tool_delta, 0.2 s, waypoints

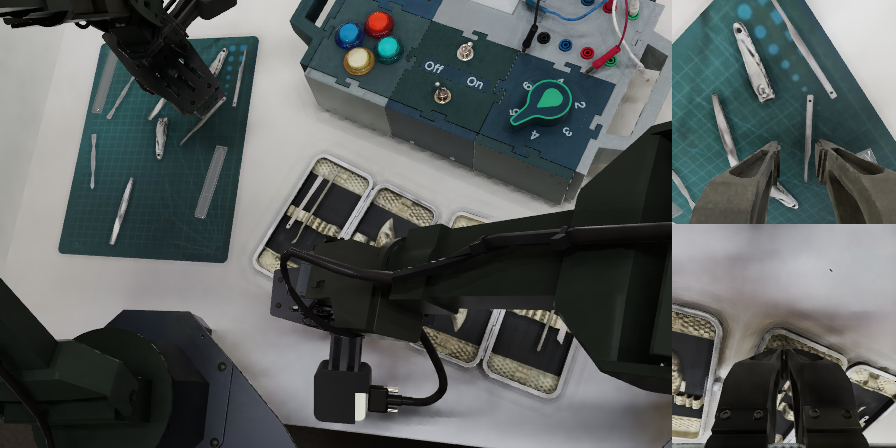R -101 697 121, -6 100 6, -99 -6 8, 0. L -301 677 375, 0 100 2, 73 1 -68, 22. Camera 712, -18 94 29, 98 18 0

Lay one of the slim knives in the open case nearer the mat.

R501496506502500500500 L492508510498498500501
